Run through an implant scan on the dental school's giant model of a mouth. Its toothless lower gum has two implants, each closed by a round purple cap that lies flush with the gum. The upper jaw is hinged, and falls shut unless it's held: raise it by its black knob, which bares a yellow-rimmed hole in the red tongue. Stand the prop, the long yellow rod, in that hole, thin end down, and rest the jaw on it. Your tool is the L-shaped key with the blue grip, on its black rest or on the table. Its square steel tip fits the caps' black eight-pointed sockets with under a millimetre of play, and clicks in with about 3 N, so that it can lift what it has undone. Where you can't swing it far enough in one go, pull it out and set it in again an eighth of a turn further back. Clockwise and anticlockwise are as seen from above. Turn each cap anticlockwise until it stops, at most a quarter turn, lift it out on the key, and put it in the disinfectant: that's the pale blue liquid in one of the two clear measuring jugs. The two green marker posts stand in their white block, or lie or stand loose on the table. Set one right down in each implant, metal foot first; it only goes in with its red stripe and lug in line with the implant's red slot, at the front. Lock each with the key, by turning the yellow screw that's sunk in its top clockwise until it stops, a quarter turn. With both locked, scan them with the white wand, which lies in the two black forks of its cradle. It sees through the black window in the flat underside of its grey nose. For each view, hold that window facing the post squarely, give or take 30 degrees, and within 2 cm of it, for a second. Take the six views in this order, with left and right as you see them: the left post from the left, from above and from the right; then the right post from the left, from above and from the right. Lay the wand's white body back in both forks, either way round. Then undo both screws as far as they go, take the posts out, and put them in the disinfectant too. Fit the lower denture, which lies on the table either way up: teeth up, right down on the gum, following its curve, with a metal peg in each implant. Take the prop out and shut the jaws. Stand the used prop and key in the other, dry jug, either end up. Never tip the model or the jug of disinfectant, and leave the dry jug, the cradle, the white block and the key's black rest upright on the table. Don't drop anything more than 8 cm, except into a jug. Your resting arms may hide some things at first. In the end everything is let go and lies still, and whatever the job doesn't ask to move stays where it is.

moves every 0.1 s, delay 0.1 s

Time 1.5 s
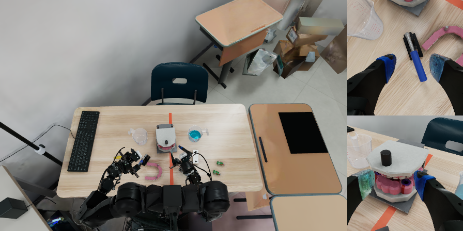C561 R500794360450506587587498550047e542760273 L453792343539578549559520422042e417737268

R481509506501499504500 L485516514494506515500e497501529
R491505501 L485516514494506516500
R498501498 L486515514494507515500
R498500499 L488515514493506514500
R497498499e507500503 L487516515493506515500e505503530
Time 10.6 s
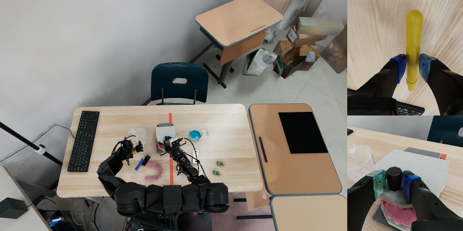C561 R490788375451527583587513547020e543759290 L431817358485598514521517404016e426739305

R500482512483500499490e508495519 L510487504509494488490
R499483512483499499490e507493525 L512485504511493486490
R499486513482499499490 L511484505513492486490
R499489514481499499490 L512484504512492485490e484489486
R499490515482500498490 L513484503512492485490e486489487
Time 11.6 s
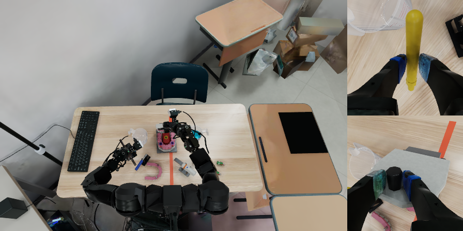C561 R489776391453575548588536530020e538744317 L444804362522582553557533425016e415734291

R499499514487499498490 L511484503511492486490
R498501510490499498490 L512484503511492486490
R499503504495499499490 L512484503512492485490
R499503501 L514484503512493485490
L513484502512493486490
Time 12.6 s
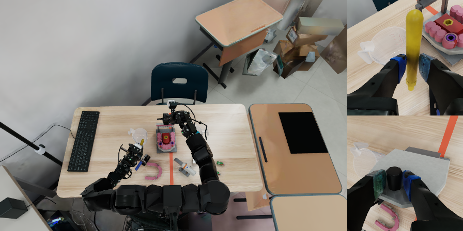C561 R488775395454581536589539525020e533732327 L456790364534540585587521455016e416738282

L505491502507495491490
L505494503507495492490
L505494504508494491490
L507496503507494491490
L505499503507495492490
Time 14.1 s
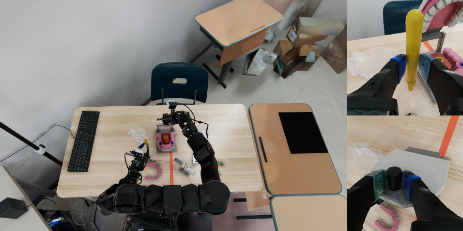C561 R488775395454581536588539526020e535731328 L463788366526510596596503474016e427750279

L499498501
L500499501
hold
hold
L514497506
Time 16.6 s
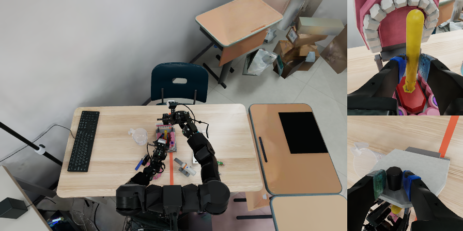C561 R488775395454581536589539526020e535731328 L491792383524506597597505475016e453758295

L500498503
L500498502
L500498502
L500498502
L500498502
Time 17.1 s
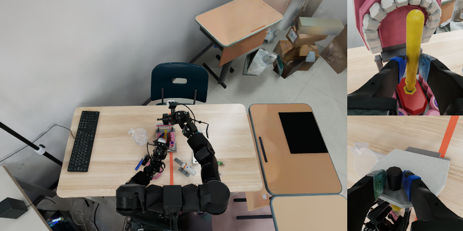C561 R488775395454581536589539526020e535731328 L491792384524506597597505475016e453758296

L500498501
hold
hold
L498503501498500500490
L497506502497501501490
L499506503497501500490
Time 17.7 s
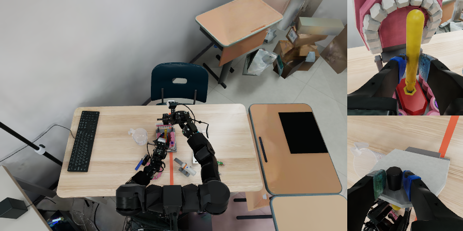C561 R488775395454581536589539526020e535731328 L491793384525507597597504475016e454758296

L500506503
L501508502498500500490
L502508501497500500490
L500506501
L500506502498500500490
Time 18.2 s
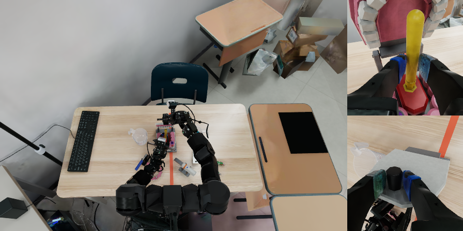C561 R488775395454581536589539526020e535731328 L491796385525510596597503475016e455758298

L500507502
L500508502498500500490
L500505501
hold
hold
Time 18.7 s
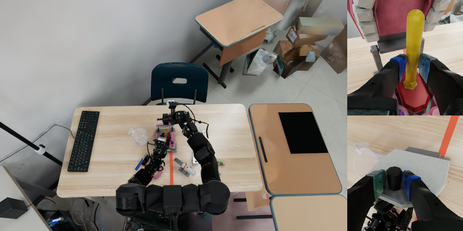C561 R488775395454581536589539526020e535731328 L491798386525512596597503475016e457757299

hold
hold
L500501500499500500526
L500501500499500500526
L500500500500500500521
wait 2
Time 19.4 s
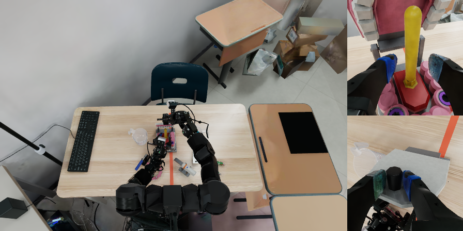C561 R488775395454581536589539526020e535731328 L490799386525513596597502475040e455758298

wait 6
L496498486
L493497472
L493502473
R501502495505501500490 L494504474
R503503491508501499490 L494501476
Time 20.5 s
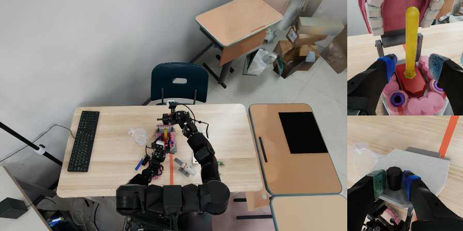C561 R488775395454581537589538526020e536732327 L489797379525512596597501475040e451759292

R503503490509500499490 L494500476
R503502493507500499490 L496503481
R504503492508500500490 L498503490
R503504491509500500490e517511488 L500503495
R503504491508500500490e516509489 L500503497
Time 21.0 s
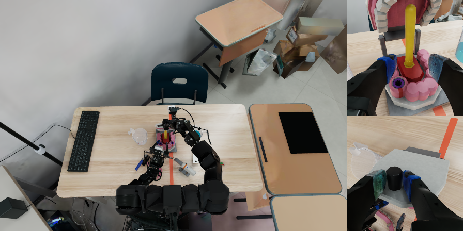C561 R488777390453573549588535532020e544740321 L487796372525512596597501475040e446759286

R503503493507500500490 L500503497
R503502495505500500490 L500503497
R503503495505501500490 L499503497
R502503495506501500490 L499503497
R503503494506501500490 L499502498
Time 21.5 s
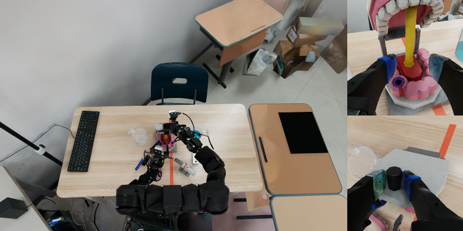C561 R489778387452567557588532536020e548744317 L487796371525513596597502475040e446759286

R503502497504501500490
R503501499
R503501500
R502501500
R502501500
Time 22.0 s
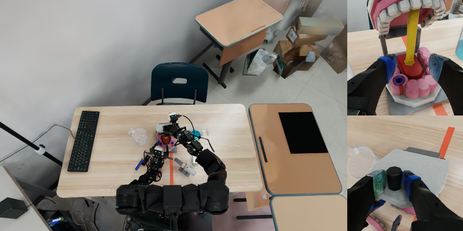C561 R489778386453565559588531536020e549745315 L487796371525513596597502475040e446759286

R502501500
R502501500
R502501501
R502501501
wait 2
R501500500500500500525
R501500500500500500525
R500500500500500500521
R497498500
R497498500
R498498500
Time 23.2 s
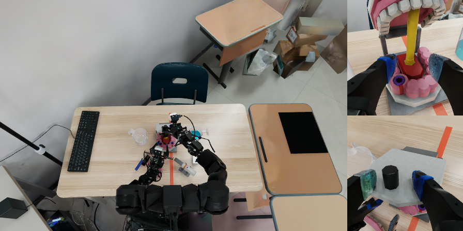C561 R490779386453565559588530536043e550745314 L487796371525513596597502475040e445759285

R498499500
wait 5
R506492493 L487503495495503499500
R512485486 L474505489491505498500
R513483487 L464506486489505498500
R511489489 L465505485489506498500
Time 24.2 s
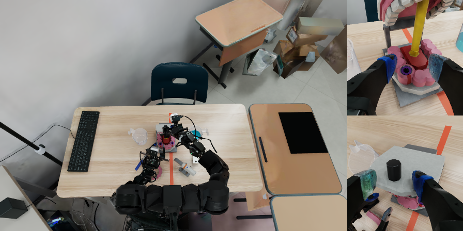C561 R493774383453566559588530536043e554745313 L479799367530523593595497470040e438756283

R508492491 L472503487491506498500
R509496492502500500500 L471504487491505498500
R509498491503499500500 L470504485489506497500
R508500492503499500500 L471504487491505498500
R510503490505497501500 L472505486490506498500
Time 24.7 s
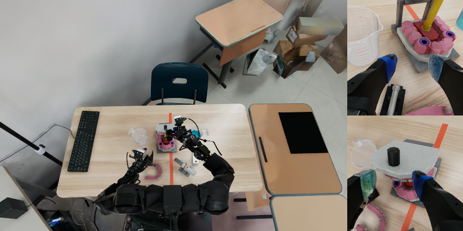C561 R496772378452564560588530538043e560746309 L464801360540537584592488462040e425748279

R512507486507496501500 L473508481487507497500
R511509489504498499500 L479506488491504500500
R512510485507496500500 L485504490492504499500
R516511480512493501500 L490505485489506497500
R518517478507495499500 L488504488491505498500
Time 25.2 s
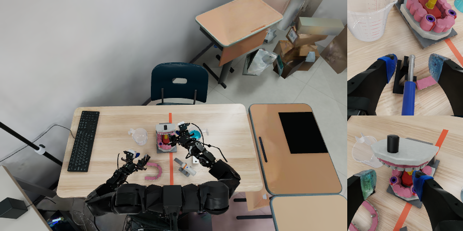C561 R501776371445553564583526550043e567746300 L457804352550549571586475456040e418741278

R517516479507495499500 L489504488492505498500
R515512478511493501500 L490505486490506498500
R518518476508494500500 L489505487491505499500
R518520475508494500500e511495476 L490502490492505498500
R520517475511493500500e510494477 L491503489491505497500
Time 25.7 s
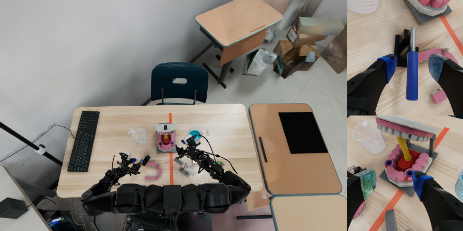C561 R508782361437542565576518562043e575744289 L452807343559558557581464453040e415737278

R520518478508495499500 L491502493493504499500
R519515481508495499500 L494500499497502500500
R515513481509494500500 L499498502
R516516480506495499500 L500498503
R513514483504496500500 L500498503
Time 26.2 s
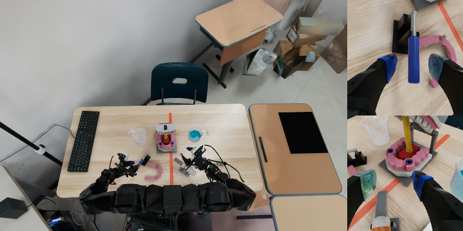C561 R516789351430531565570508571043e578742282 L450808341561561550579460453040e414736279

R511509488504497500500 L500498503
R509508490504498499500 L500498503
R507507490503498499500 L501498502
R506506491502498500500 L501499501
R506506493502498500500
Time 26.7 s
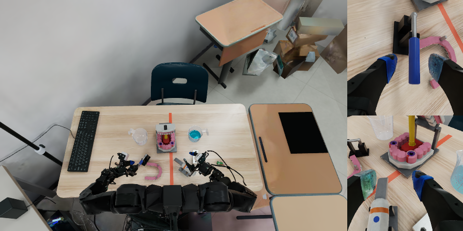C561 R519792347427526564567504574043e578742281 L450808341561561551579460453040e414736279

R506506493502498500500
R505505493502498500500 Le498496505
R503504493 Le498496506
R502503495
R501502497 L498499502
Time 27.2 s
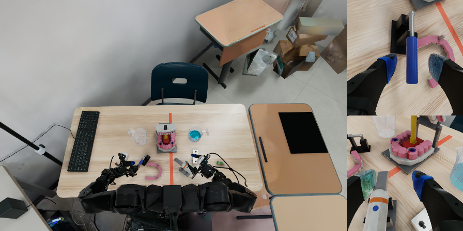C561 R521794345426524563565502576043e578742280 L451808341562561550578460452040e414735280

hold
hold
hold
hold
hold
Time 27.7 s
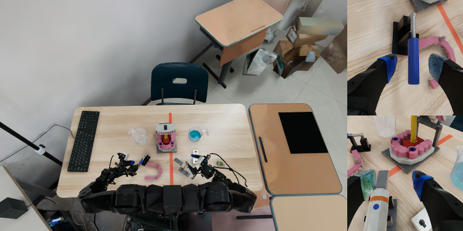C561 R521794344426524563565502576043e578742280 L450808341562560550578460452040e414735280

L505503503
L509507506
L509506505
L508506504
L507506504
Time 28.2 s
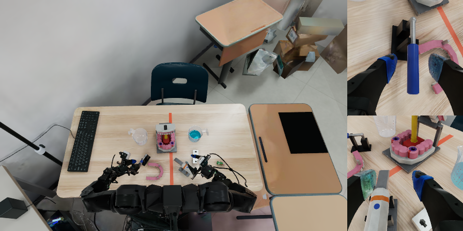C561 R521794344426524563565502576043e578742280 L452809344561560551579460453040e415737282

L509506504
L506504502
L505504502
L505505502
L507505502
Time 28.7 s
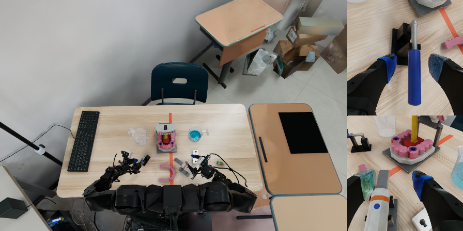C561 R521794344426524563565502576043e578742280 L455811346561560551579460453040e417739283

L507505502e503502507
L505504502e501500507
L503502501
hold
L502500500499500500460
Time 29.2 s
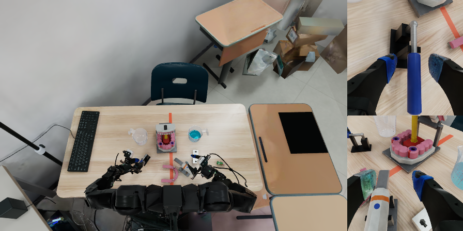C561 R521794344426524563565502576043e578742280 L456813346561561551579460452040e418740285

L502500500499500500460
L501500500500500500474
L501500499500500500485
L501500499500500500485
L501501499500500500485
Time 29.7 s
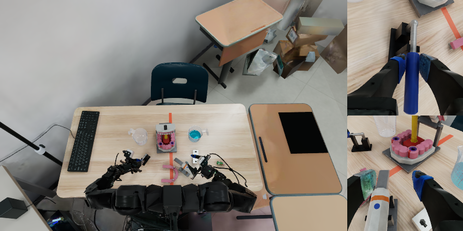C561 R521794344426524563565502576043e578742280 L456813347561561551579460453016e417739285

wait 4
L500489501
L500478501
L499476500
L499480500
L503486501
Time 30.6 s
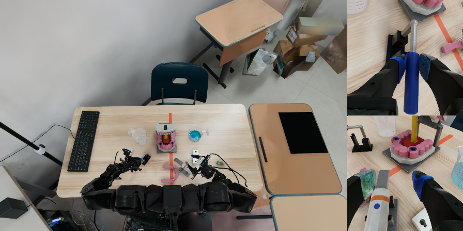C561 R521794344426524563565502576043e578742280 L457805347561561551579460453016e415736284

L505488503
L511491506500502499490
L515493509500503499490
L525492514500504499490
L532490517500505499490
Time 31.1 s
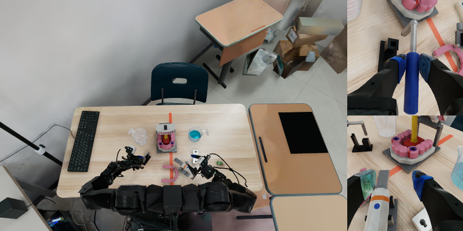C561 R521794344426524562565502576043e578742280 L461803348562562548578459452016e414735285

L524491513501503498490
L523492515501503499490
L526494516499504500490
L532491520500505499490e518516515
L532494520501507500490e522517517
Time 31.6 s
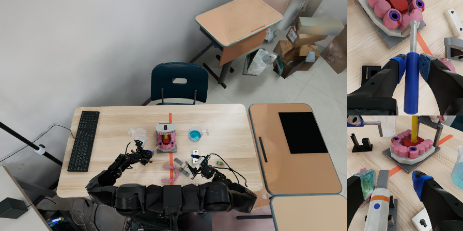C561 R521794344426524562565502576043e578742280 L477799356567561541572457446016e420741292

L530499519501507500490
L528500516501507500490
L521500513501506501490
L516502509501506501490
L513502508501505501490
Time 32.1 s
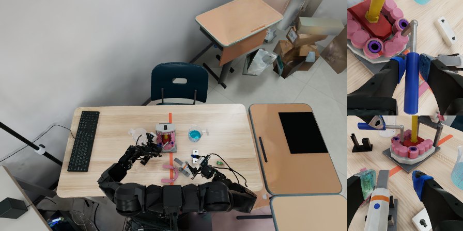C561 R521794344426524562565502576043e578742280 L488800363570562535567459438016e429746300

L511502506500504501490
L509501505500504501490
L507501505500503501490
L507501504500503500490
L507501504501503500490
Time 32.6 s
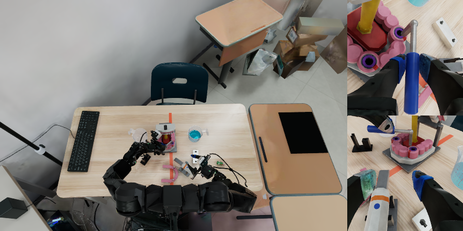C561 R521794344426524562565502576043e578742280 L493801365572562531564459435016e434747304

L504503502501495500490
L503504501501488500490
L502504496500492500490
L499503495
L497500500
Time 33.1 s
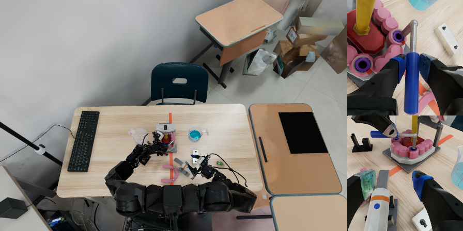C561 R521794344426524562565502576043e578742280 L495803365569562538569460440016e435748303

L497500501
L498500501
L498500501
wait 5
L499501500499498499490
L498502500498496499490
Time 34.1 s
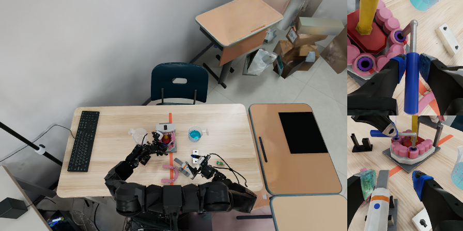C561 R521794344426524562565502576043e578742280 L494802366568562539570460440016e435748302

L499503499498497499490
L502503497
L502504498
L502505499
L501506499
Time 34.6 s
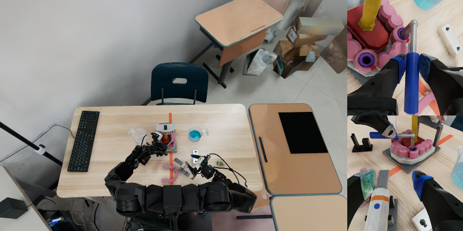C561 R521794344426524562565502576043e578742280 L493804366567562540572459444016e435749302

L500507497
L500506498500501501490
L501506499
L501505499
L500504499
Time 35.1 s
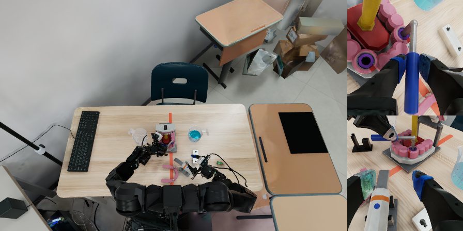C561 R521794344426524562565502576043e578742280 L494805366568561540571459443016e436749302

L500503498
L500502498
L500502499
L501502499
L500502499
L500502499
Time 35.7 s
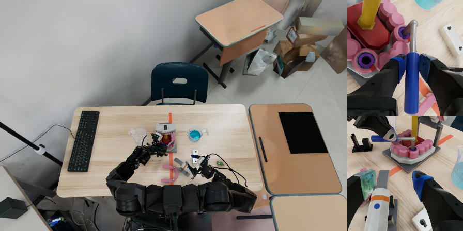C561 R521794344426524562565502576043e578742280 L494806366568561540571459443016e436749302

L500502499
hold
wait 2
L502499499500493500490
L504497499500485500490
L507496497500481498490
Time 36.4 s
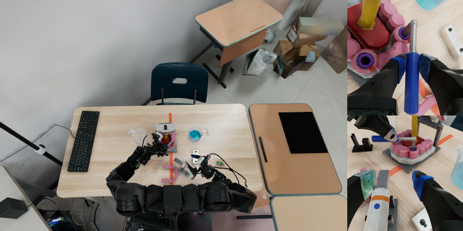C561 R521794344426524562565502576043e578742280 L495806366563563545576460449016e436750300

L508497496500480498490
L508497497500480498490
L508497497501480498490
L508497498501480498490
L508498498500480498490
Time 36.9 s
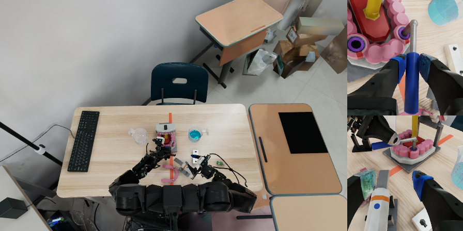C561 R521794344426524562565502576043e578742280 L498806364545562564589460477016e441755293

L507499499500479498490
L506500499500479498490
L506500500500479498490
L506500500500479498490e534509485
L506500501500481499490e535507486
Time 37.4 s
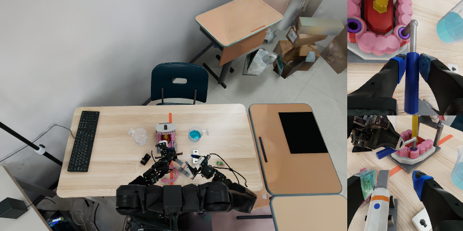C561 R521794344426524562565502576043e578742280 L501806364521562576591460508016e451760288

L505500501500481498490
L502499500500496498490
L498498500500510498490
L495497502500509499490
L498494503
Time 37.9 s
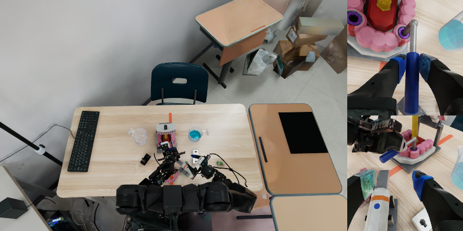C561 R521794344426524562565502576043e578742280 L502806364518562577591460511016e457761286

L500492503
L500491502
L499488501
L499486500e501501493
L499489501e502501493
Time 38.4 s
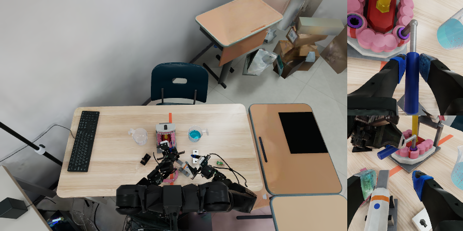C561 R521794344426524562565502576043e578742280 L502803364518563576591461511016e455761286

L499494501
L500496502
L500496502
L500496502
L500496502
L500497502
L500498501
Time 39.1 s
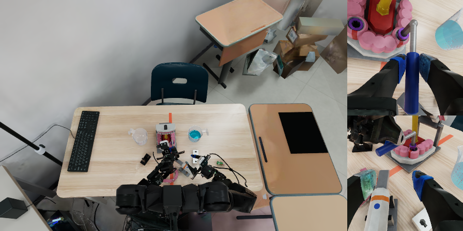C561 R521794344426524562565502576043e578742280 L501802364518562576591460512016e456761285

hold
hold
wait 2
L500494501
L499489501
L498489499500501501490
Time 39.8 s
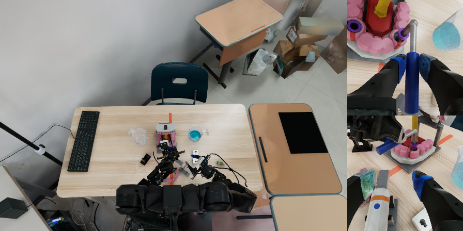C561 R521794344426524562565502576043e578742280 L502799364519562576590458512016e455761284

L497493497500502501490
L497495496500504500490e497501492
L497497495500505500490e497501490
R489502509500493498500 L494498490499508500490
R477504519499487497500 L494496486500513500490
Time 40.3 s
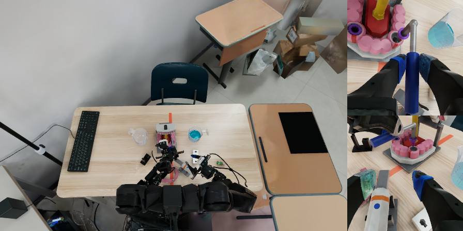C561 R520795344424526559562502579043e577743282 L502796361526562574590457504016e452761282

R471502528500485497500 L490495485500515501490
R474502525500486497500 L490496486500514501490e479495491
R481505517499489497500 L491496490501511502490e487496491
R485504514499491497500 L492497491500509501490
R487503513499492497500 L493498491500508501490
